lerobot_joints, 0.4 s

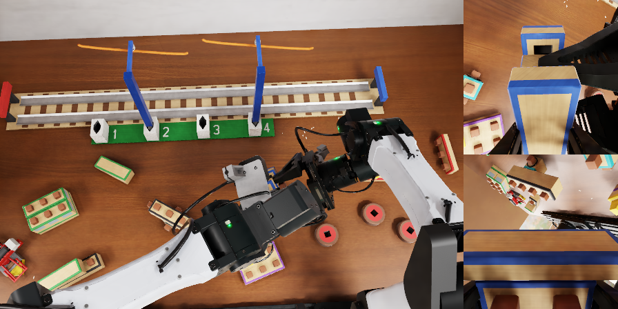R joints 5 94 64 -74 -63 35, 231 -79 179, -19 88 -44, -71 -43 -56, 63. L joints -64 86 75 -50 -16 -78, 205 -62 204, 45 -31 -84, 21 -88 43, 31. Camera 29 22 899, 37 -1 -93, -4 -100 0
{"right_j1.pos": 4.8, "right_j2.pos": 94.2, "right_j3.pos": 64.0, "right_j4.pos": -74.4, "right_j5.pos": -62.9, "right_j6.pos": 35.2, "right_grip.pos": 68, "left_j1.pos": -63.9, "left_j2.pos": 86.1, "left_j3.pos": 75.2, "left_j4.pos": -49.8, "left_j5.pos": -16.4, "left_j6.pos": -78.2, "left_grip.pos": 33}

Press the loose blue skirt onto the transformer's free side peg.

{"right_j1.pos": 5.1, "right_j2.pos": 93.4, "right_j3.pos": 64.0, "right_j4.pos": -75.1, "right_j5.pos": -64.6, "right_j6.pos": 34.9, "right_grip.pos": 24, "left_j1.pos": -63.9, "left_j2.pos": 86.7, "left_j3.pos": 74.2, "left_j4.pos": -48.7, "left_j5.pos": -18.6, "left_j6.pos": -78.1, "left_grip.pos": 0}
